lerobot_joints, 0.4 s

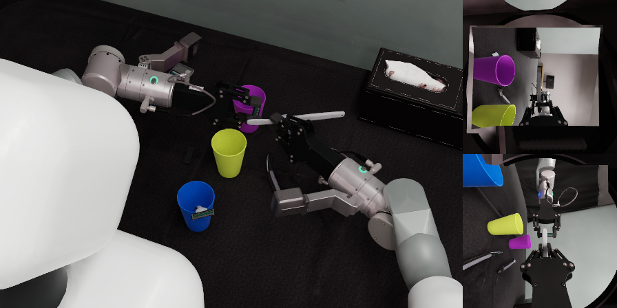R joints 43 38 -61 -64 -44 -44 -25, 522 -39 147, 38 92 5, 12 -10 99, 12. L joints -43 28 47 -65 -133 55 2, 521 5 159, 23 -96 -15, 11 -13 99, 38. Camera -115 -229 938, 55 24 -80, 39 -92 0
{"right_j1.pos": 42.6, "right_j2.pos": 38.3, "right_j3.pos": -61.4, "right_j4.pos": -64.0, "right_j5.pos": -43.5, "right_j6.pos": -43.6, "right_j7.pos": -24.7, "right_grip.pos": 17, "left_j1.pos": -43.3, "left_j2.pos": 27.7, "left_j3.pos": 47.3, "left_j4.pos": -64.9, "left_j5.pos": -132.8, "left_j6.pos": 54.7, "left_j7.pos": 1.8, "left_grip.pos": 52}

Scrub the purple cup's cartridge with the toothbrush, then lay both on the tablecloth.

{"right_j1.pos": 41.9, "right_j2.pos": 38.4, "right_j3.pos": -60.6, "right_j4.pos": -64.8, "right_j5.pos": -42.9, "right_j6.pos": -42.7, "right_j7.pos": -27.0, "right_grip.pos": 0, "left_j1.pos": -43.4, "left_j2.pos": 27.6, "left_j3.pos": 47.3, "left_j4.pos": -64.7, "left_j5.pos": -132.8, "left_j6.pos": 54.9, "left_j7.pos": 1.7, "left_grip.pos": 0}
